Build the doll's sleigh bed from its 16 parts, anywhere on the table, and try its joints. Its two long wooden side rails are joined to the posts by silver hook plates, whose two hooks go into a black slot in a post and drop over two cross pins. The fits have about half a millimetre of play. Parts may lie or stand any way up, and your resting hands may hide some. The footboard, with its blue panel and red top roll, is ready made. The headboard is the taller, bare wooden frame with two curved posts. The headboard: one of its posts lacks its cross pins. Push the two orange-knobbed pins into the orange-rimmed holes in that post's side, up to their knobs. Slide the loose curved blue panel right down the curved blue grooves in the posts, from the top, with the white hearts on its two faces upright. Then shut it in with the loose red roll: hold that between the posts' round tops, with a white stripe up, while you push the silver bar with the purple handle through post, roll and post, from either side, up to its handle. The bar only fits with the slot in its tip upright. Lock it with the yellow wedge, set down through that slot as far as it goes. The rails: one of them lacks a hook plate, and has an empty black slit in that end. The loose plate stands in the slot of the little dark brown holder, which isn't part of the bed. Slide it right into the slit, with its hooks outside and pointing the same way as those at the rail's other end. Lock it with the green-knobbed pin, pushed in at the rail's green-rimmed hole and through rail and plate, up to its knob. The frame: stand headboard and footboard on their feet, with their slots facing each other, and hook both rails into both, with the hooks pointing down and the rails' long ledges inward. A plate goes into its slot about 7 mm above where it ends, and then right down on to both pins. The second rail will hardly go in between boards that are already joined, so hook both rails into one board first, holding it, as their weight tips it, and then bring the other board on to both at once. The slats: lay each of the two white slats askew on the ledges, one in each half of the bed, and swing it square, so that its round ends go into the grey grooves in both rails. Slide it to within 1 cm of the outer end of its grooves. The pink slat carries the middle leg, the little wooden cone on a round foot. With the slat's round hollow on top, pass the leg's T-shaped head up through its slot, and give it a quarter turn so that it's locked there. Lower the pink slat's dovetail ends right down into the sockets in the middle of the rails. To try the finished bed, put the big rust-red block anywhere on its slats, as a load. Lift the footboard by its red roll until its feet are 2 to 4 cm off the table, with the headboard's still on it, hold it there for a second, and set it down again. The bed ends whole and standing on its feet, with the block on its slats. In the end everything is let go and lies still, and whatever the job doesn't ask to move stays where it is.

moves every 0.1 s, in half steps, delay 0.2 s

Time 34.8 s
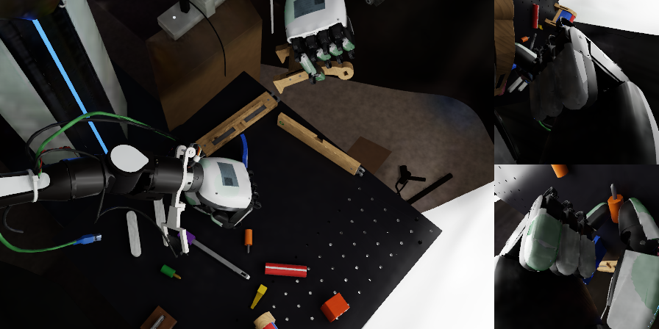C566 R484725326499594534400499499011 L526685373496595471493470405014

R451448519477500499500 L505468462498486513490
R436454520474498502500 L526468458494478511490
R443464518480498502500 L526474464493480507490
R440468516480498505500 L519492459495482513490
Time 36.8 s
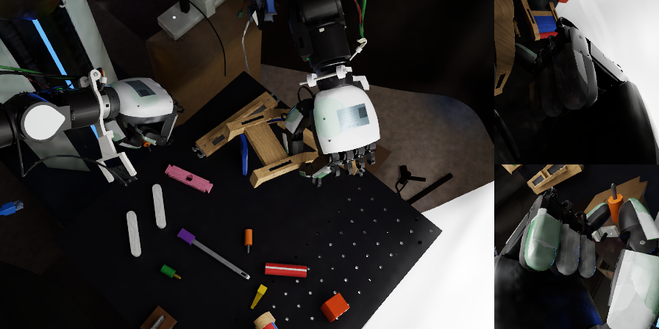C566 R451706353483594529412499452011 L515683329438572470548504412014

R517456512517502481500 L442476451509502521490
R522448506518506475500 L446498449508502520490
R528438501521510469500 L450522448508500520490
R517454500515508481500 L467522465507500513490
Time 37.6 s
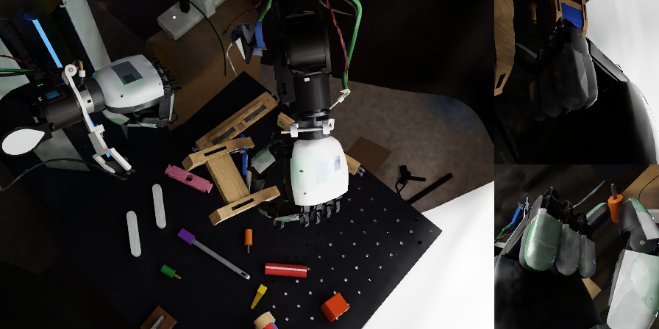C566 R459689355511587549414533460011 L501685314423558474547524415014

R522448468509518478500 L490528490503500503490
R519454474506516480500 L493518490
R522458465502514484500 L493510493
R526458458499514487500 L494502497
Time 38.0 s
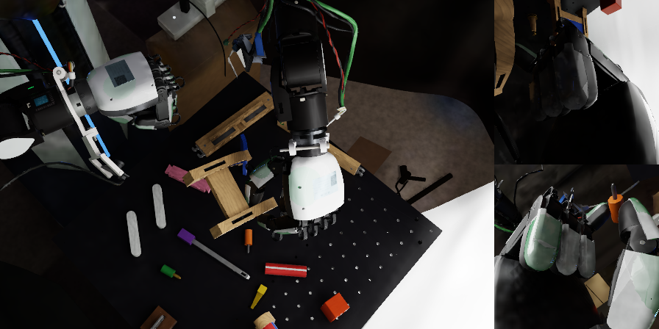C566 R464680350529580552417548471011 L500692312422558474547526416014

R531456454498514486500 L497498497
R537460449494512494500
R541462447490508501500
R545458446490508501500
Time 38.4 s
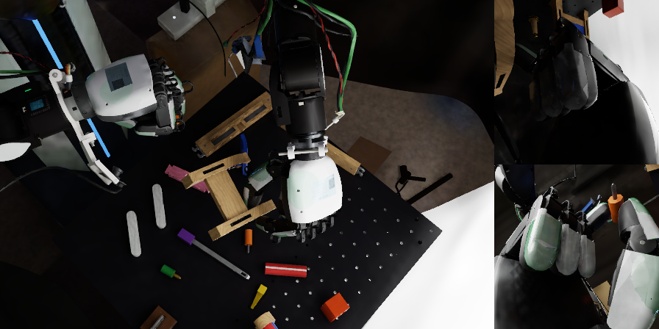C566 R469673344538578549419554478011 L500693312422557475547527416014

R541454444493510501500
R535452444494512503500
R532448441491512503500
R522462465496508501500
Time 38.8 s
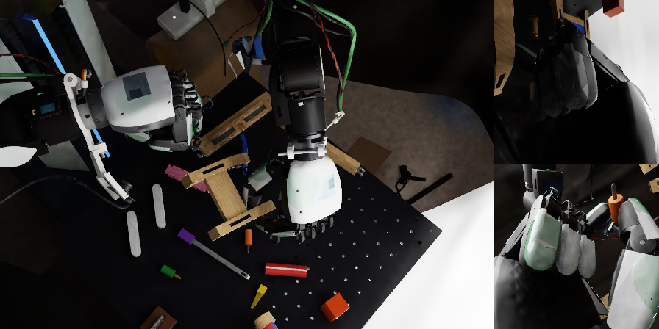C566 R476667333539582542416550480010 L499693312422557475547527416014

R516460465499510501500
R514454456500512503500
R517442442497516503500
R512458461500512500500
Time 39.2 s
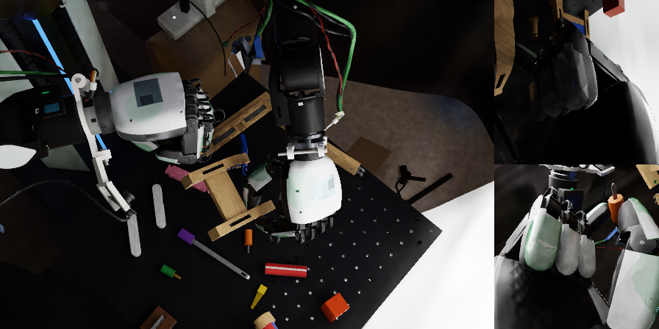C566 R479660325538584538413547484010 L499693312422557475547527416014

R507458463500512500500
R501452458503514503500
R501438446504518502500
R502454465504512499500
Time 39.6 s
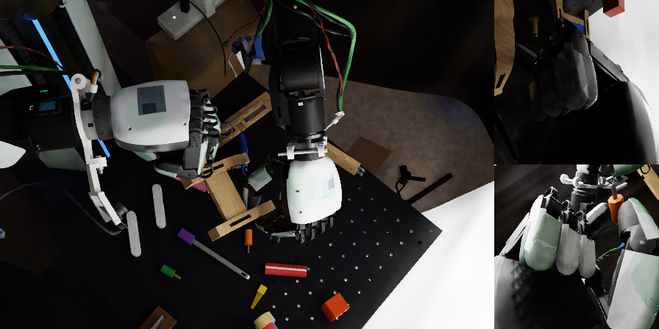C566 R481652317539585534411544492010 L499693312422557475547527416014

R497456467504512499500
R488450462508516503500
R486436450507520502500
R492454466504512499500
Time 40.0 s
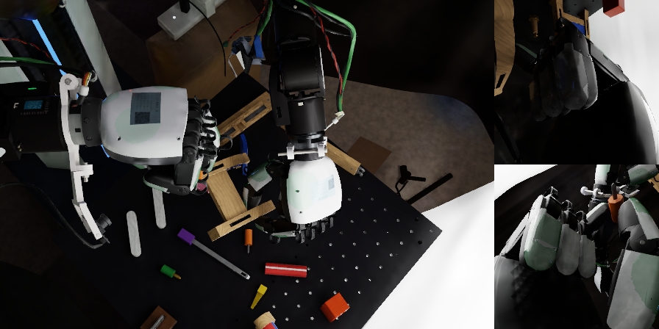C566 R480644309541585533410543502010 L499693312422557475547527416014

R485456470507510499500
R475452465513514502500
R470438454514520500500
R482456470508514500500
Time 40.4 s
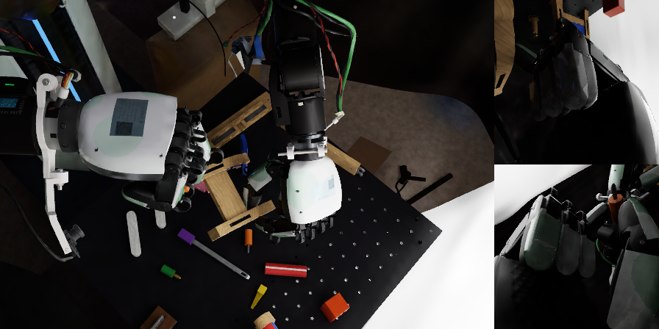C566 R478636302543584533410541512010 L499693312422557475547527416014

R477458475510512499500
R464454474516514502500
R454442464518518499500
R471460475511512497500
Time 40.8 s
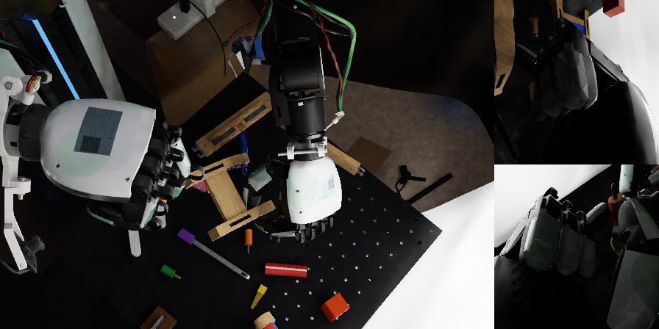C566 R473627296545582535411538524010 L499693312422557475547527416014

R468464481514510498500
R454462481520512500500
R444452473521516499500
R447452476523516498500
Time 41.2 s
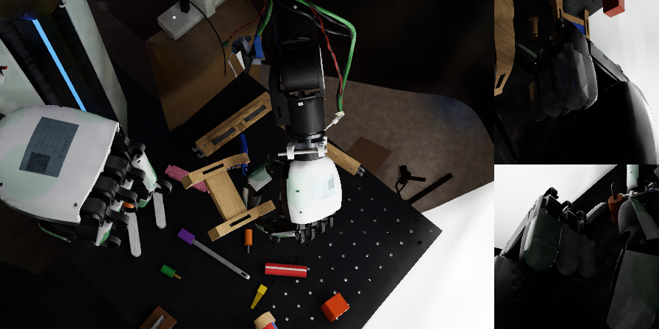C566 R466620292548579540413534536010 L499693312422557475547527416014

R454460483521514496500
R459468486517510498500
R468476489514508498500
R489482488511510495500
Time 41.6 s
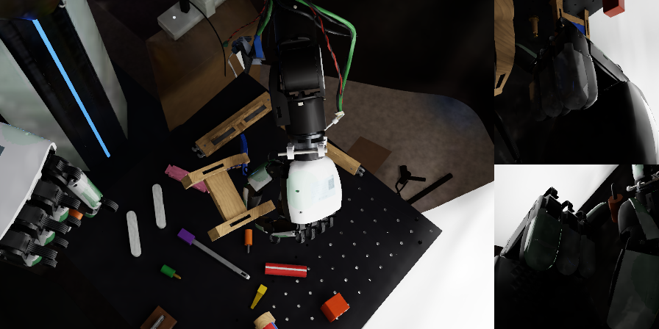C566 R456613287552572545418529549010 L499693312422557475547527416014

R505486487507510493500
R512490489503508494500
R512492489503508494500
R510494490503506494500
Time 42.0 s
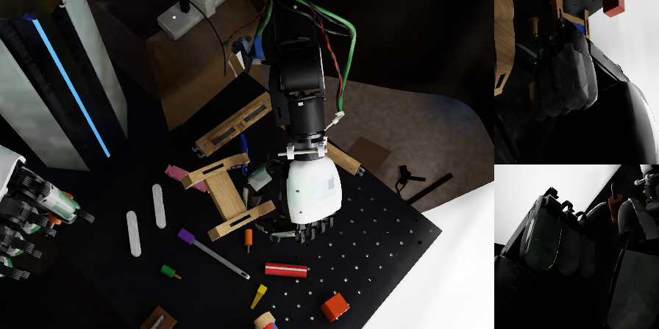C566 R455610285557568547422528556010 L499693312422557475547527416014

R510494490503506494500
R510494490503508494500
R507496493502506496500
R504498499
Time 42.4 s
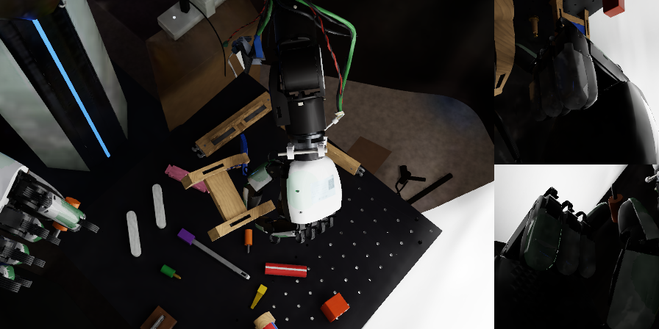C566 R457608283561565545425529560010 L499693312422557475547527416014

hold
hold
hold
hold
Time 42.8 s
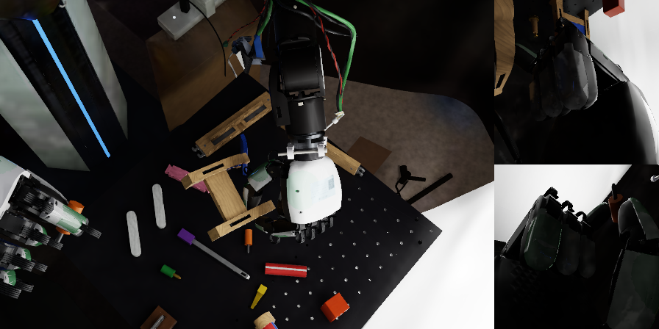C566 R457608282563564544427529561010 L499693312422557475547527416014

R526494486497508491500
R553488474495514483500
R559490474492514483500
R561494483489510483500
R568492487485508481500
R567494492483504483500
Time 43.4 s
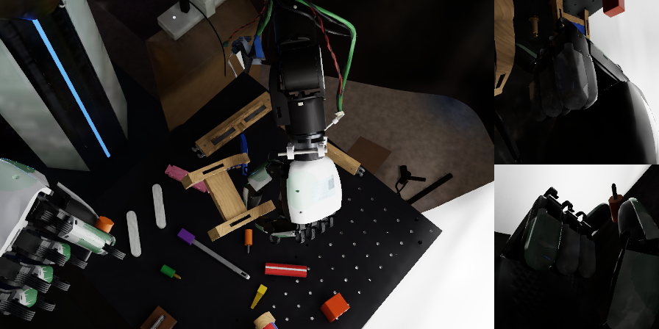C566 R466605277573558536437539567010 L499693312422557475547527416014

R568502504479496484500
R573506516476492484500
R562508521480490488500
R556520532480486494500
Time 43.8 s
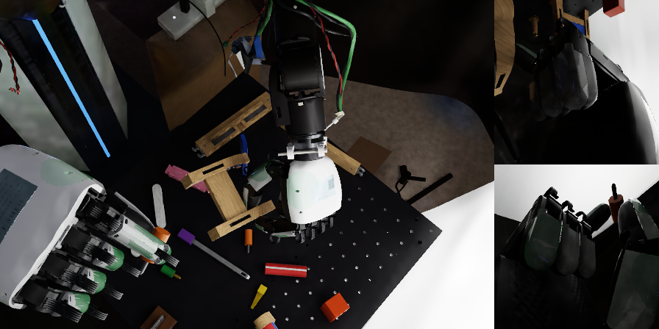C566 R479603275582550528445554564010 L499693312422557475547527416014

R556524541479480492500
R550526544480480494500
R541536549483478500500
R537542553483476502500
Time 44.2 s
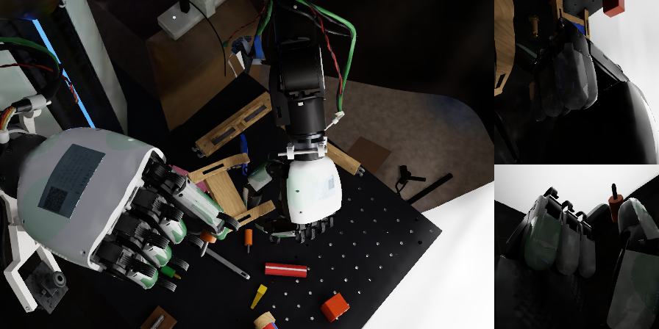C566 R490606281583548529444566551010 L499693312422557475547527416014

R535542555486476502500
R530546554487476504500
R524552557489474505500
R520554558490474507500
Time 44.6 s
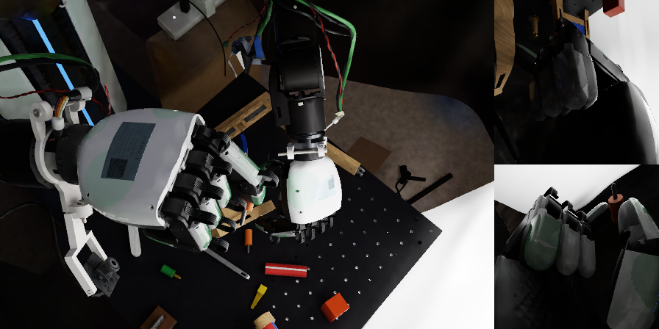C566 R497612290578551536438571535010 L499693312422557475547527416014

R514558556488474508500
R509558555490476510500
R507560557493476510500
R505538537496484507500
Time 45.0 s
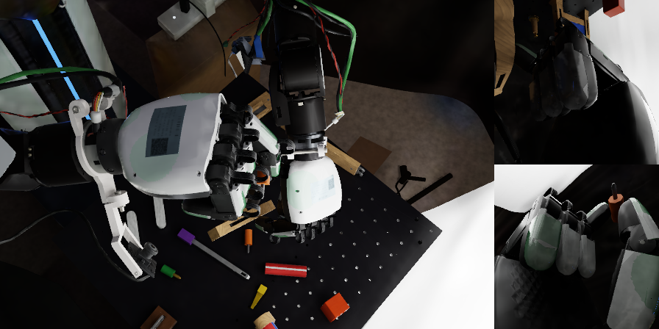C566 R500622300569557544431570519010 L499693312422557475547527416014

R499540534496484507500
R496550540496480510500
R493564548494476514500
R495542530496486510500
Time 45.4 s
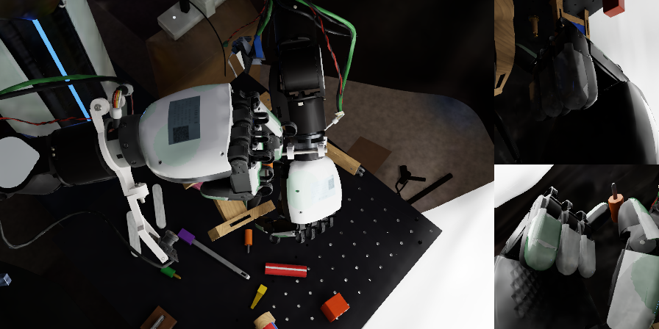C566 R501630308560562550426567507010 L499693312422557475547527416014

R491540528496486510500
R488550536497482511500
R483562546495478515500
R488542531498486510500
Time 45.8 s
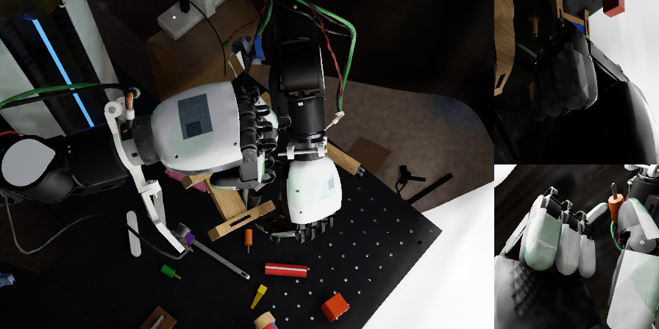C566 R500640315550567555421561497010 L499693312422557475547527416014

R485540528498486510500
R478550532497482514500
R474564536497480517500
R484540524498488510500
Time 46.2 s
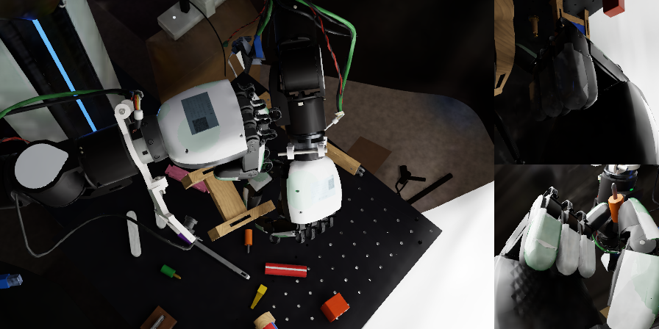C566 R497649321538572559417554487010 L499693312422557475547527416014

R480540525498486513500
R471548530498482516500
R467560535498480518500
R478540521500488511500
